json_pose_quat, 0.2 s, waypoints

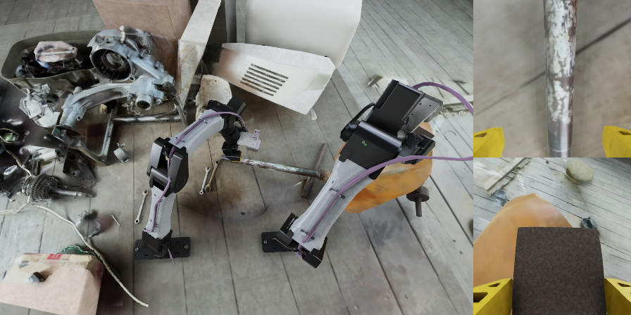R 138 -447 457, 24 -81 -53, -86 -44 28, 59. L 335 -76 109, -8 -34 -94, -94 33 -4, 64. Camera -146 -48 932, 48 -1 -88, -5 -100 -2
{"right": {"position": [0.138, -0.447, 0.457], "rotation": [0.351, 0.778, -0.399, 0.336], "gripper": 0.059}, "left": {"position": [0.335, -0.076, 0.109], "rotation": [0.135, 0.566, -0.805, 0.117], "gripper": 0.064}}

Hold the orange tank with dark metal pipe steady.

{"right": {"position": [0.140, -0.457, 0.467], "rotation": [0.368, 0.755, -0.411, 0.354], "gripper": 0.053}, "left": {"position": [0.326, -0.078, 0.100], "rotation": [0.156, 0.569, -0.801, 0.101], "gripper": 0.063}}
